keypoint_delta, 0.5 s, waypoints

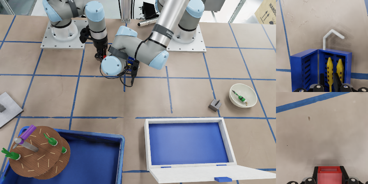R -150 793 672, 0 100 0, 24 0 97, 39. L -25 777 629, 16 74 65, -18 67 -72, 19. Camera 813, 5 86 50, 100 -6 0

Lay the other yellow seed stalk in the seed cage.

R500500500509500538490500463 L497484487498503496500497502
